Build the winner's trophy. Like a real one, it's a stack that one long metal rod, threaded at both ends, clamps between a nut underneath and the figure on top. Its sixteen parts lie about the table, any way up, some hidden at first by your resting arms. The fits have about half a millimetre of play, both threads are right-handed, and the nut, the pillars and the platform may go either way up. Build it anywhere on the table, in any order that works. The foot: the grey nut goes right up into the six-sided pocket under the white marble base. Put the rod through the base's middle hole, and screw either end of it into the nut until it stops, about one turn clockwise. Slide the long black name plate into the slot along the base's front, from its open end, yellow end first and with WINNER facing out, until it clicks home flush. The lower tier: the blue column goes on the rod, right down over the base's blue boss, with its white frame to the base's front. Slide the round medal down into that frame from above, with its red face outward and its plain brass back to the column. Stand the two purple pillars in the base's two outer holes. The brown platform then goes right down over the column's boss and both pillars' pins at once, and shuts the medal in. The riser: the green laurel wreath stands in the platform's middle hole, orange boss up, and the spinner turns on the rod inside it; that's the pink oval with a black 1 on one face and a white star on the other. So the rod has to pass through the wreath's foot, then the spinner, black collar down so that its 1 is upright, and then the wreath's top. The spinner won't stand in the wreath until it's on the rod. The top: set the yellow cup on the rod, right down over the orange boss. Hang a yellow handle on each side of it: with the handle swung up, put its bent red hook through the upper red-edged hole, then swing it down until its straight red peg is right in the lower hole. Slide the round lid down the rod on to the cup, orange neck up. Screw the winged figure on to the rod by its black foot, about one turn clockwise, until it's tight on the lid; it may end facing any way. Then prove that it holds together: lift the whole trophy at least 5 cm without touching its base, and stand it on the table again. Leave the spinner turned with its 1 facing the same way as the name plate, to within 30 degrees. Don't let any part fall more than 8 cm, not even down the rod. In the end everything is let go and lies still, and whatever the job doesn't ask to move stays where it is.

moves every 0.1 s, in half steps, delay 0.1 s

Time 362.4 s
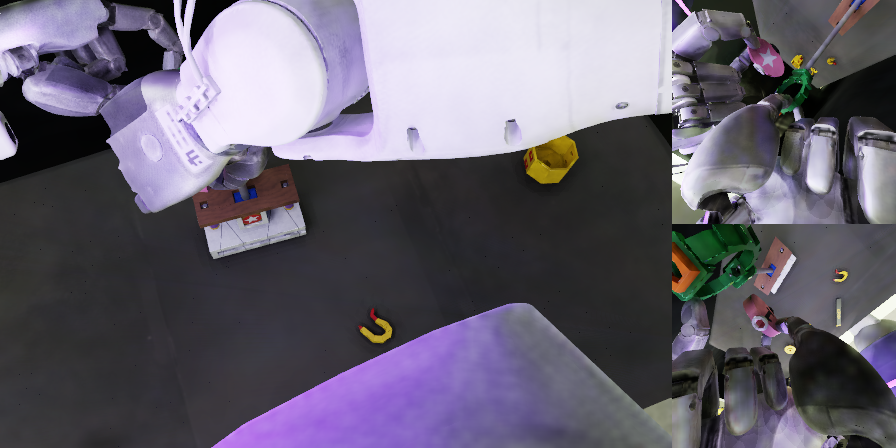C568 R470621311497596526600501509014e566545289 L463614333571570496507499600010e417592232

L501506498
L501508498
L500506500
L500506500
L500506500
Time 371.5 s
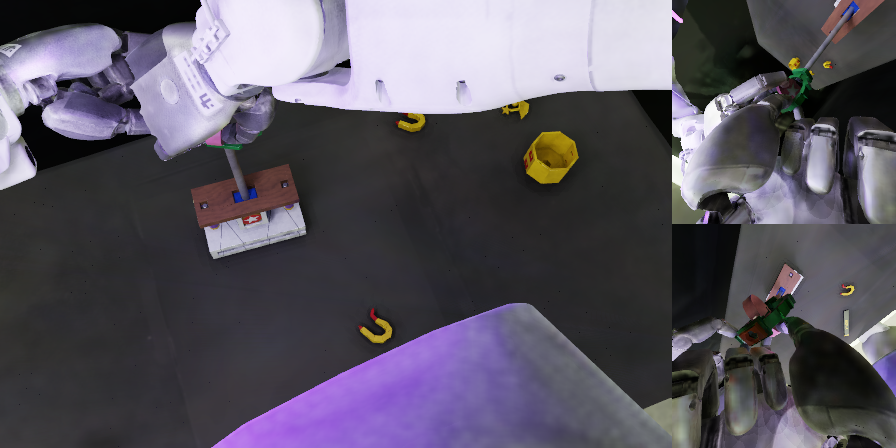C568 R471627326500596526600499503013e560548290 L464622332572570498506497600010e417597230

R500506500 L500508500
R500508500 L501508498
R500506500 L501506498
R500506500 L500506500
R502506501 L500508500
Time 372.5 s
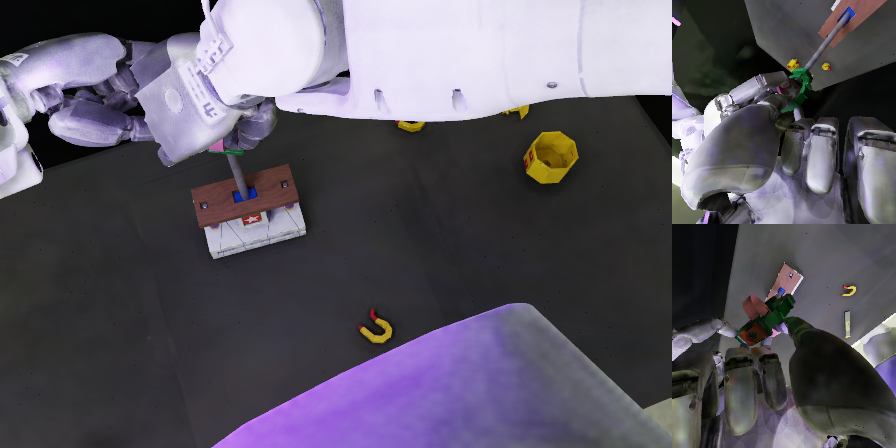C568 R471630326500596526600499503013e560549290 L464625332572570498506497600010e418598230

hold
hold
R500500500500500500517
R500500500500500500517
R500500500500500500514
hold
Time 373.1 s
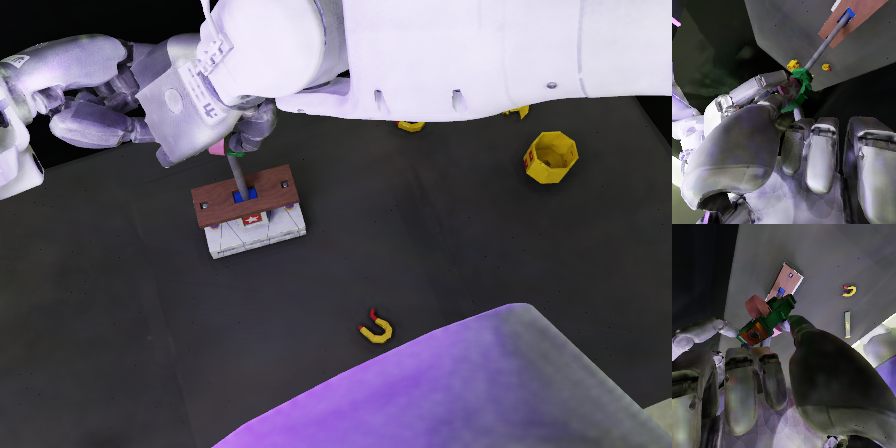C568 R471630326500596527600499503025e559549290 L464625332572570498506498600010e418598230

hold
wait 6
R502492495503500493500
R502486490507500485500
R507492484506502487500
R514504480506502492500
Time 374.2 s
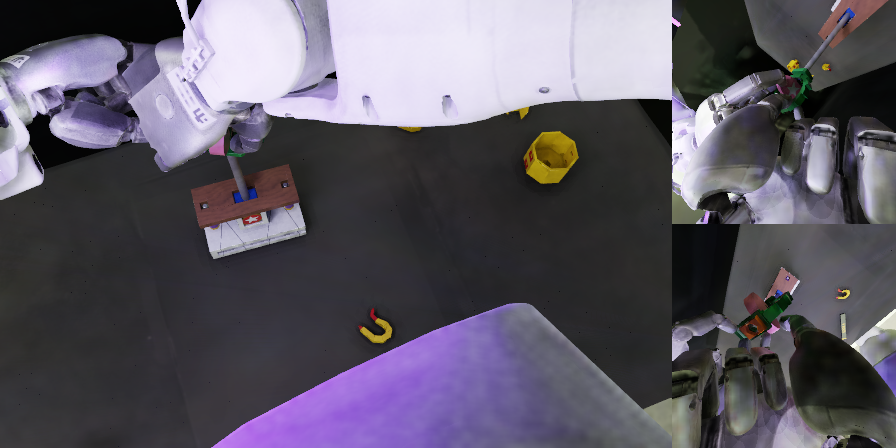C568 R472628324507595530600492503025e558547288 L464625332572570498506498600010e418598230

R516508479506502492500
R518506480506502492500
R515506482505500494500
R515510487
R517514486503502499500
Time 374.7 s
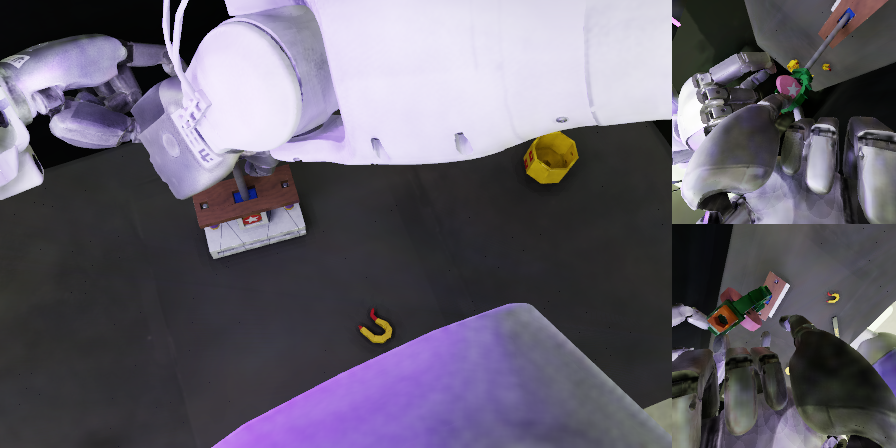C568 R477631318513593534599486501025e559544286 L464625332572570498506498600010e418598230

R519514487
R519514487504500502500e523504508
R518514489e524506511
R517514486
R515512487
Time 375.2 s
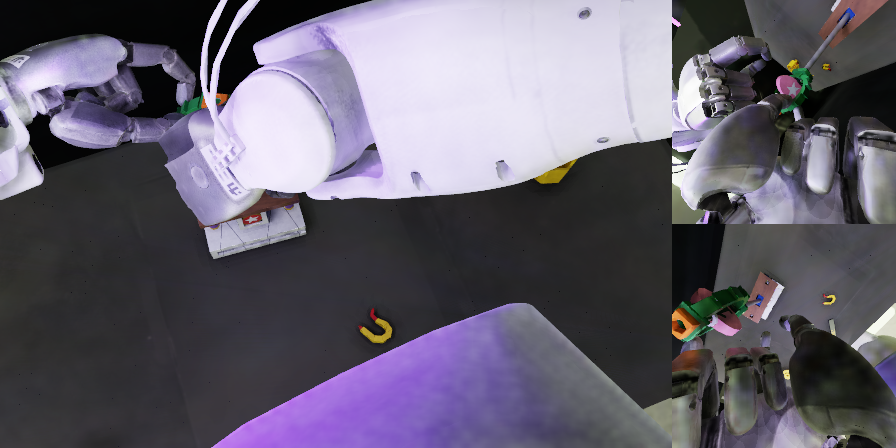C568 R481635314512593535599487501025e564543287 L464625332572570498506498600010e418598230

R520504496500498504500
R526498501500496509500
R528496502498496510500
R529496500498494510500
R529496500499494508500
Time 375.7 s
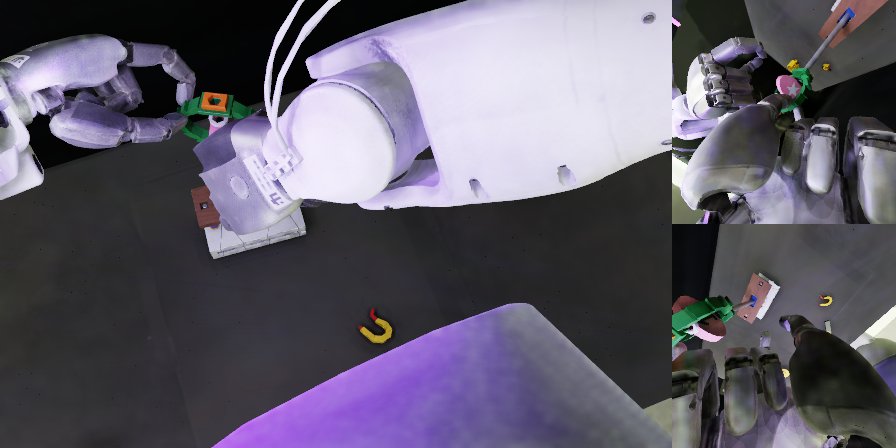C568 R487635314505594535600493505025e572543287 L464625332572570498506498600010e418598230

R520496500498496505500
R529482509494490513500
R546468519491484520500
R555462525489482524500
R553462524489482524500
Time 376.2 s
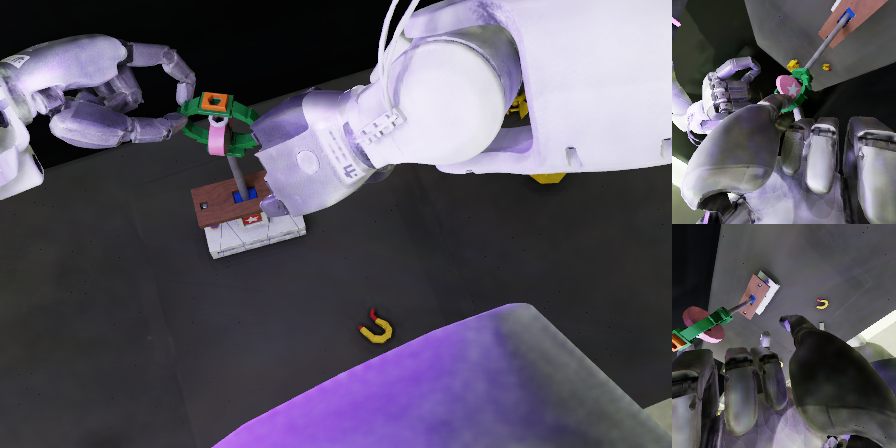C568 R499629317485595527598510518025e588545287 L464625332572570498506498600010e418598230

R539472520492488518500
R526482514494492513500
R513490506498496505500e510496493
R504496502e496490494
hold
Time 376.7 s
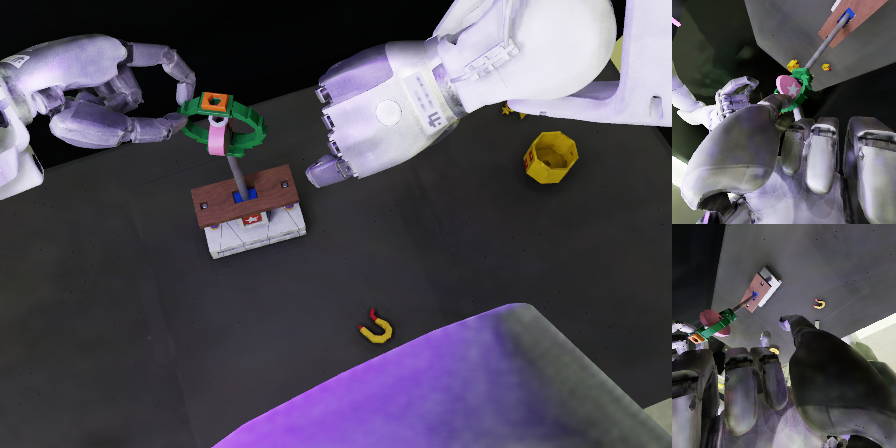C568 R503625320477595523596518523025e597547286 L464625332572570498506498600010e418598230

hold
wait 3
L499502502499500497492
L499506502
L499508502501498498492
L499508502501496498492
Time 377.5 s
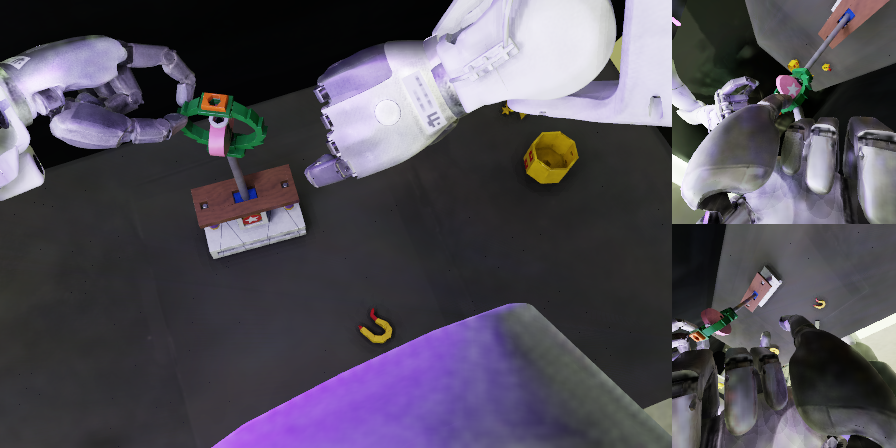C568 R503625319477595522596518523025e597547286 L464626333572569498505498600010e418599230

L499506502
L499504502
L500506500
L500508500
L500506500
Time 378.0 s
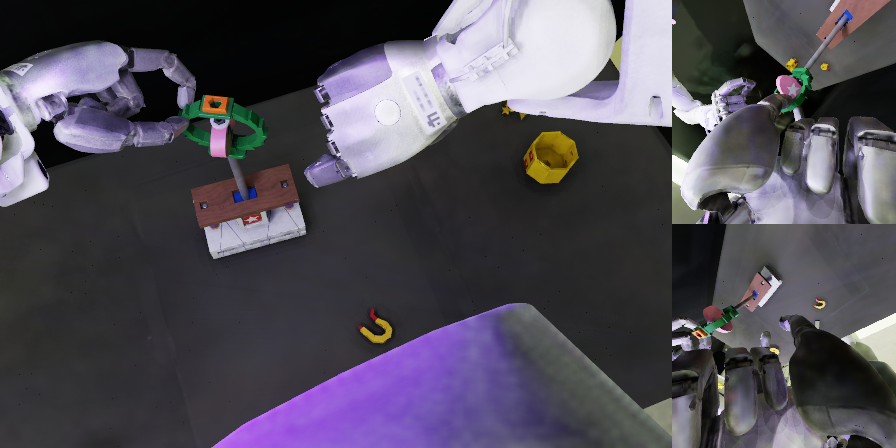C568 R503625319477595522596518523025e597546286 L464628333573569499504498600010e418599230

L500506500
L500508500
L500508500
L499506502
L499506502
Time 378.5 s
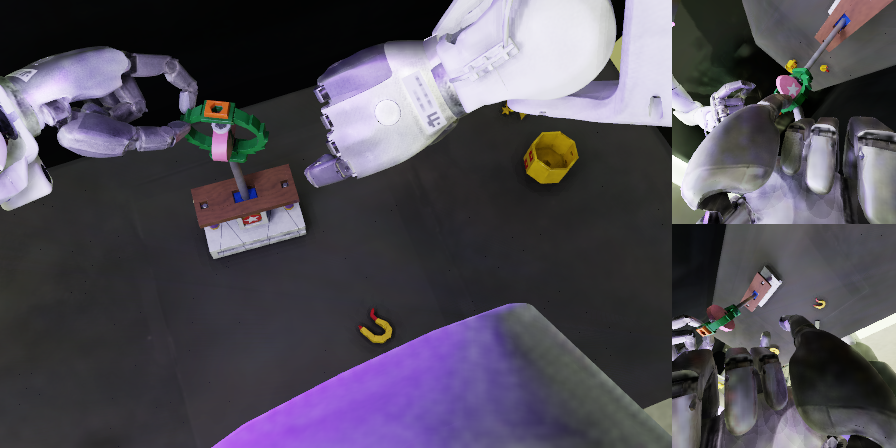C568 R503625319477595522596518523025e597546286 L464629333573569499504498600010e418600230

L500506500
L500506500
L500506500
L500506500
L500506500
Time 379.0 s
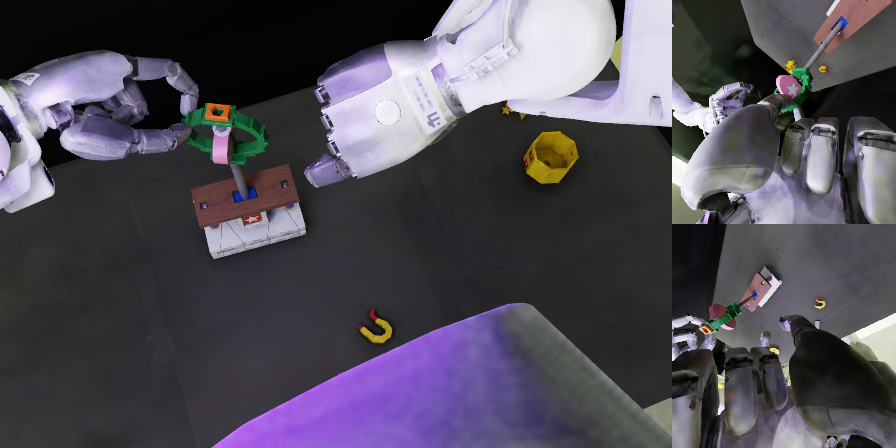C568 R503625319477595522596518523025e597546286 L464631333573569499504497600010e418601230

L500506500
L500506500
L499508502e504514500
L499510502e504514500
L500510500
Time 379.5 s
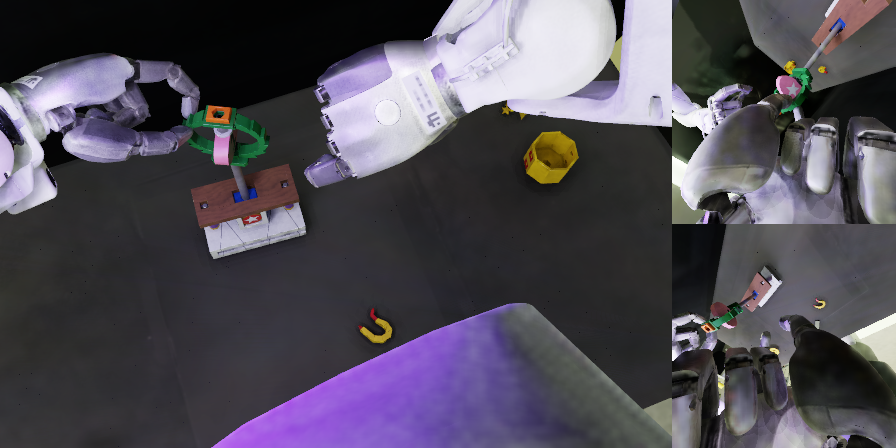C568 R503625319477595522596518523025e597546286 L464632333573569499504498600010e419602230

L500504500
L500506500
L500508500
L500508500
L500506500
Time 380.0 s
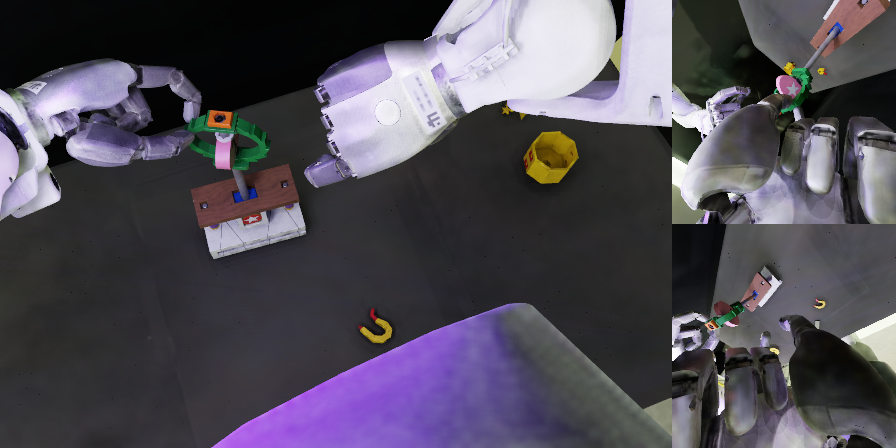C568 R503625319477595522596518523025e597546286 L464634333573569499504497600010e419603230

hold
hold
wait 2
L498510499501494498492
L499520497501490498492
L498526495500486500492
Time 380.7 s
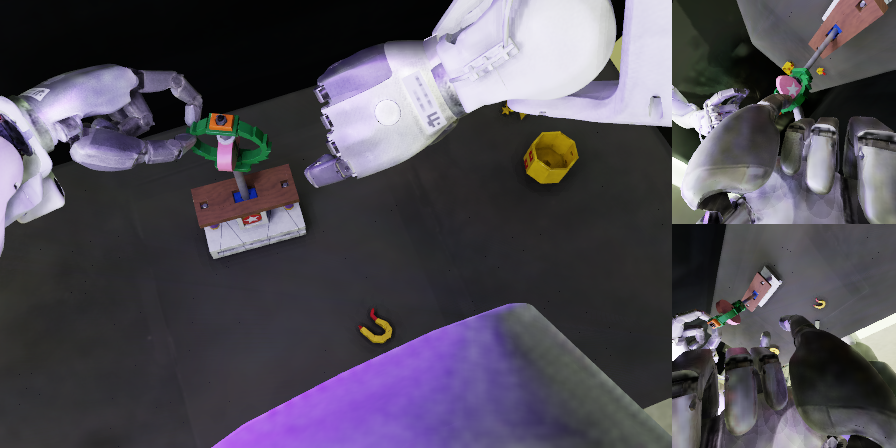C568 R503625319477595522596518523025e597546286 L464636332573568502500497600010e418604228

L500526496500482500492
L498524495498484499492
L498524495498486499492
L500522496500484500492
L500522496500486500492
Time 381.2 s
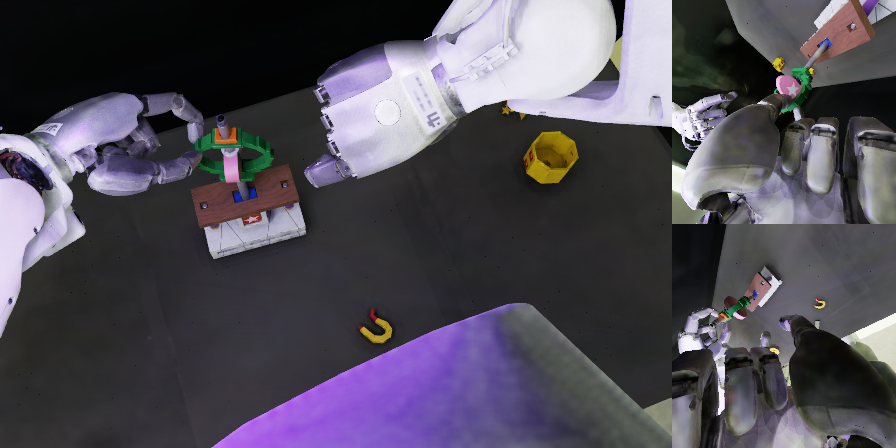C568 R503625319477595522596518523025e597546286 L464643331572568512485497599010e416608223

L498520495500486500492
L500518496500488500492
L500516496500488500492
L499514497500490500492
L499510497500494500492
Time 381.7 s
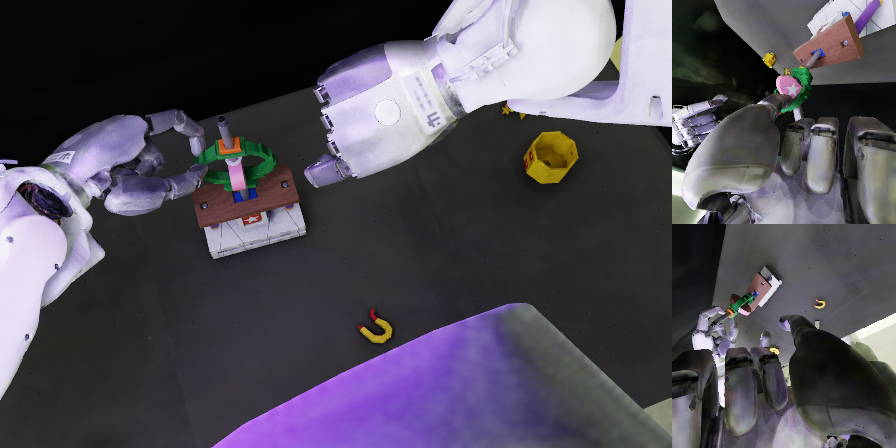C568 R503625319477595522596518523025e597546286 L464647330570568520475497597010e415611218

L501508498500494500492
L501510498500494500492
L501512498500494500492
L498510499500494500492
L498510499500494500492
